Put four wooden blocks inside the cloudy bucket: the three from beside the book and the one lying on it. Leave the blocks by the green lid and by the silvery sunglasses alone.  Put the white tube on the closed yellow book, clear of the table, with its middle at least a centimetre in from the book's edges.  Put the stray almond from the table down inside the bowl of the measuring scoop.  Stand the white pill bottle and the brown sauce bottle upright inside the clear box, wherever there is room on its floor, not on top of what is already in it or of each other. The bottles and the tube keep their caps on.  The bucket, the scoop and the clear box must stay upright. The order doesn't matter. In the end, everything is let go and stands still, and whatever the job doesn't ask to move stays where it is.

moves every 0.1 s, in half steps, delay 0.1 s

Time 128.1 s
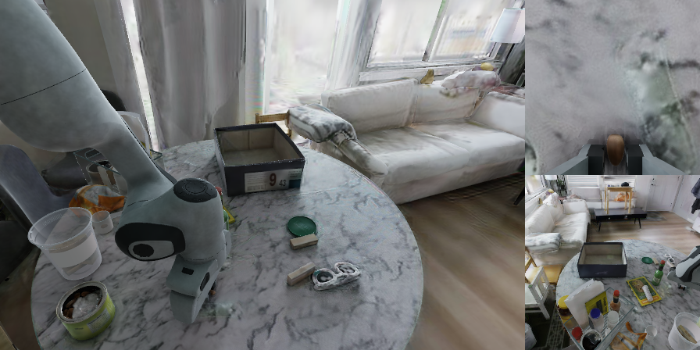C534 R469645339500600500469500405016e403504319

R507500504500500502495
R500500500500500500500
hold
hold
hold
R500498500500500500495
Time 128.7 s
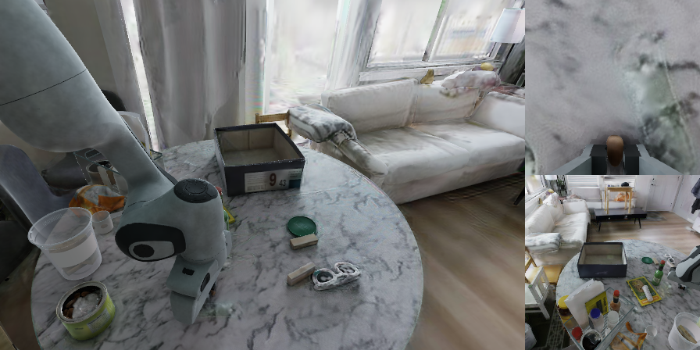C534 R469645339500600500469500405011e403504319

R500498500500500500495
R500474500500500500495
R500452500500500500495
R498424502500492500495
R491400504500484500508
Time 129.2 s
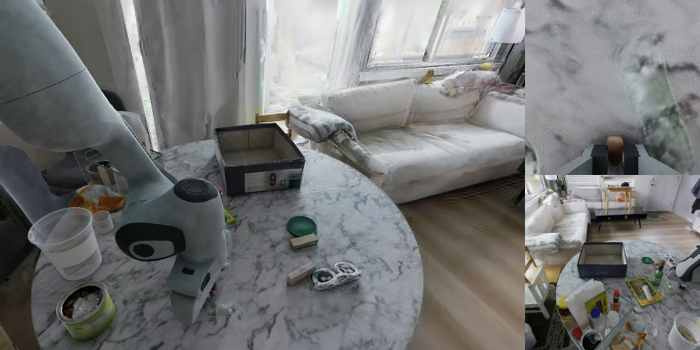C534 R470644339501600500469500405010e402503319

R471394512500474502500
R449398517500466502500
R423416524497458503500
R408432529497454503500
R418450521495462503500
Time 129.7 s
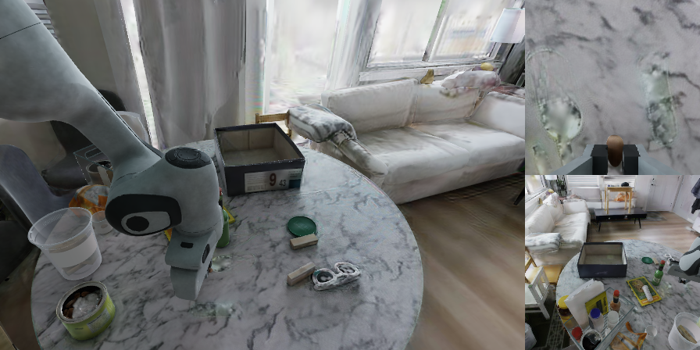C534 R467631344501600501486502401010e395495315

R415462522498462502500
R413468524498458502500
R424472518498464502500
R421474526498462500500
R418476529498458500500
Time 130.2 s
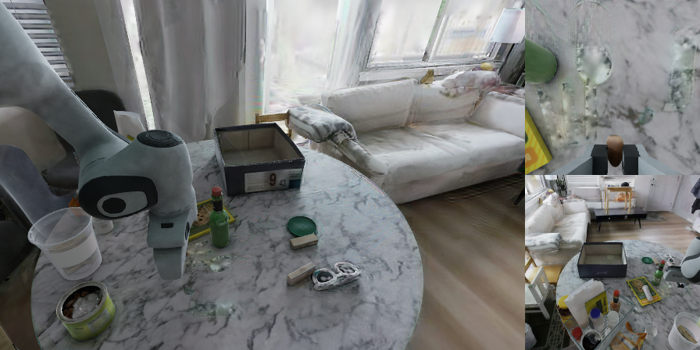C534 R452627352499600501511501401010e387490313

R427478525498462498500
R422478528498460498500
R418480529498458498500
R429480523498464498500
R425480526500462498500
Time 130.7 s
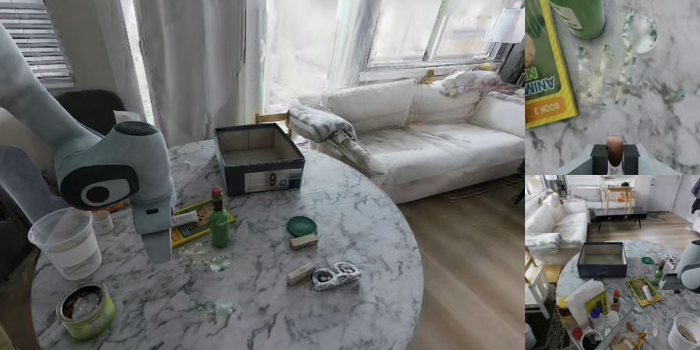C534 R439627359499600500535500406010e382488312

R420480527500458498500
R430480521500462498500
R425480524498460498500
R422482528498458498500
R432482522498464498500
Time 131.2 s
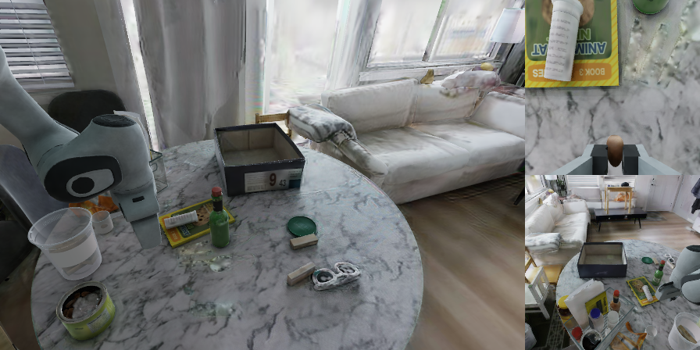C534 R427626367499600500556501417010e379487313

R427482525501460496500
R425484526501458496500
R434484520499462496500
R429486523498460498500
R427486527498458498500
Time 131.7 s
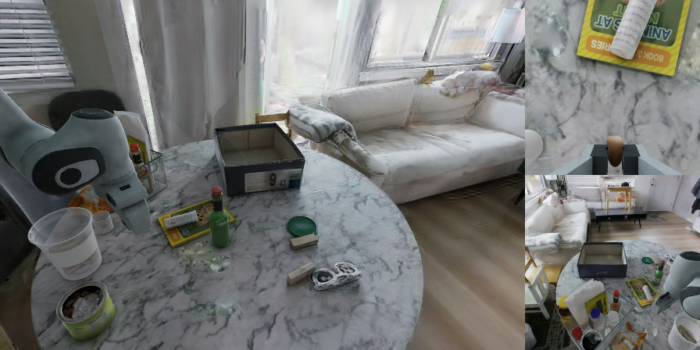C534 R415627373499600500572501431010e376487314

R436486521498464498500
R433492524499462496500
R428496527499458496500
R440496522499462496500
R442504522499466496500
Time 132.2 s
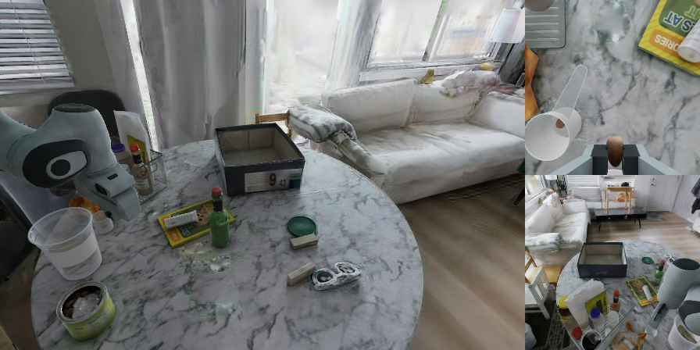C534 R402627380499600500587501450010e373487316

R453508520499470496500
R459514518498474498500
R466516517498478498500
R477516513498482498500
R485518511499488496500
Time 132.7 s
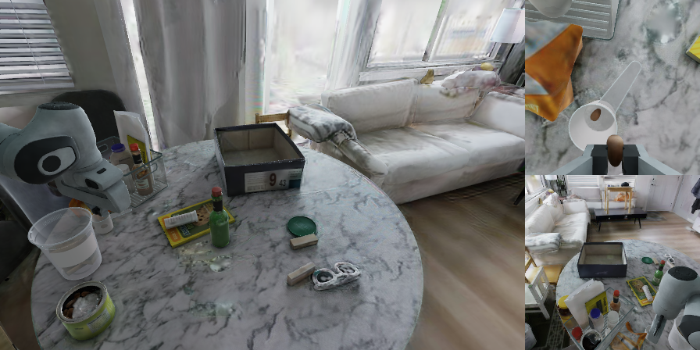C534 R393628384498600500593502464010e371487317

R490518510499492496500
R492520510499494496500
R494520511
R493520513
R493520513
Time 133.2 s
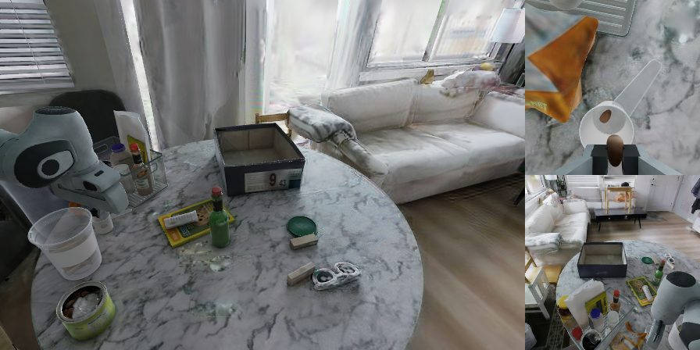C534 R390631385499600501595502468010e371489320

R495518511
R498512508
R501508506
R503504507
R503502507
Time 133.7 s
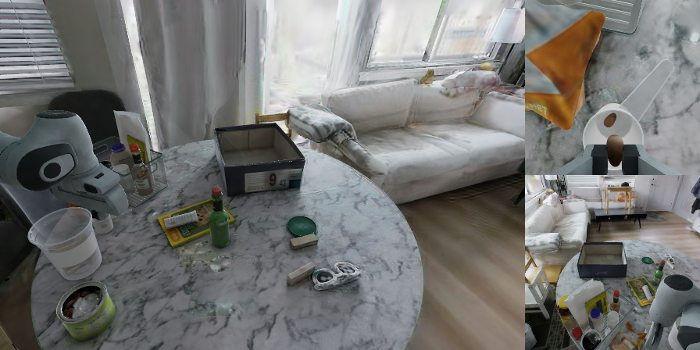C534 R389633386498600501595502469010e371490322

R503502505
R501502504
R501502504
R501502504
R501502504
R501502504
R502504502
R504504501
R504502501
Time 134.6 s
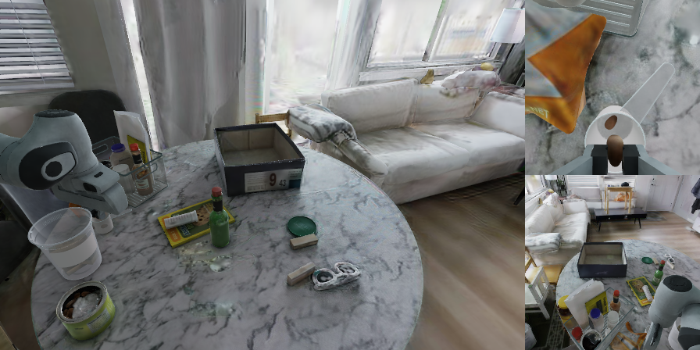C534 R389633387500600500595500469010e371490323

hold
hold
hold
hold
hold
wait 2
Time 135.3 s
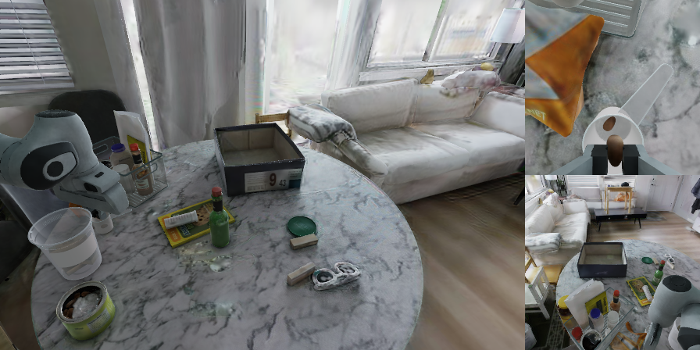C534 R389633387500600500595500469010e371490323

hold
R498500498498500502531
R500500498498500502531
R500500500500500502520
hold
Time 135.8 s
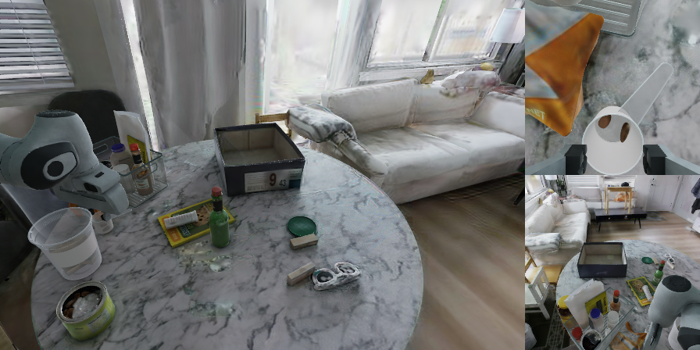C534 R389633387500600500595500469041e371490323

hold
hold
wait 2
R500482500
R500464500
R498426498
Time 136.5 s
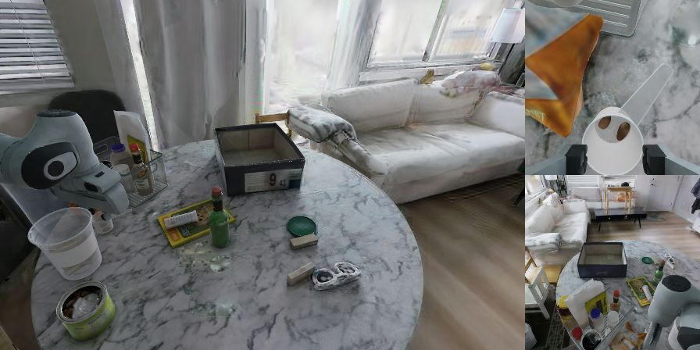C534 R390633387500600500595500469040e371490322

R499390496
R497358493
R494338489
R493336484
R492344482
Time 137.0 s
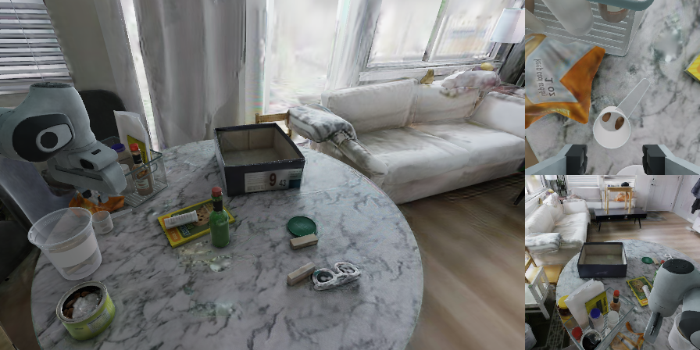C534 R391616389500600499595499468040e367484311

R490374479
R492402482
R491442484
R491470486
R491488486
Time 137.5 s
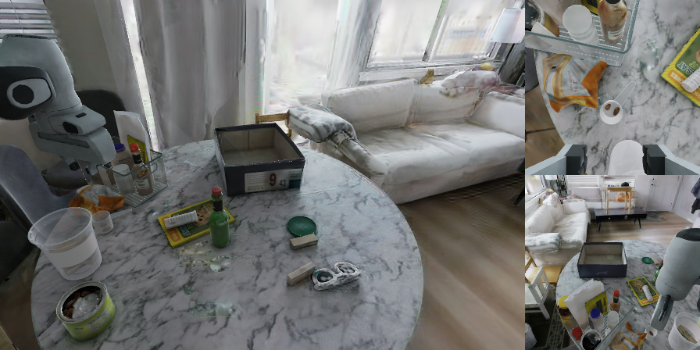C534 R390596388501600500595499468040e361479296

R493492486
R492492488
R492492488
R492492488
R492492488
R492492488
R492492488
R494492489
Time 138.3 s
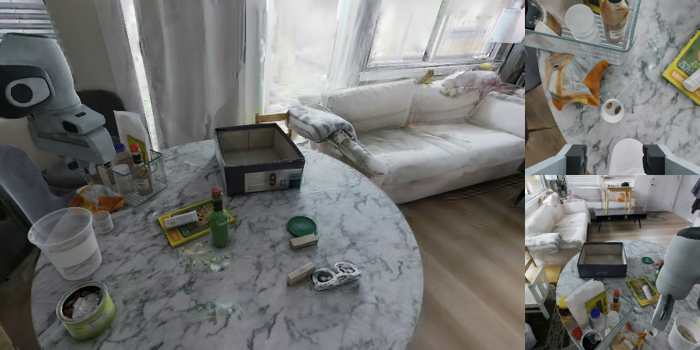C534 R390596388500600500595500468040e361479295

R496492489
R496494489
R496496489
R496496491
R497498493
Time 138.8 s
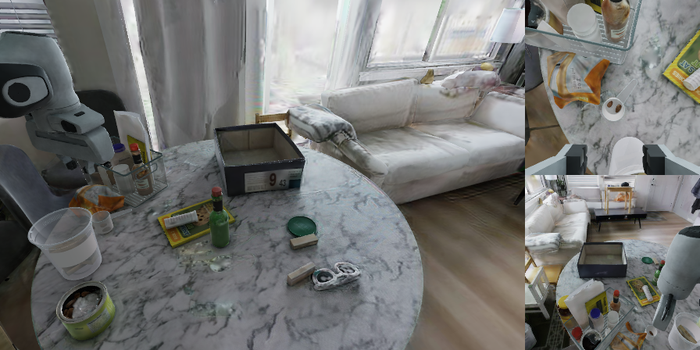C534 R390596387499600500595500469040e360479294

hold
hold
hold
hold
hold
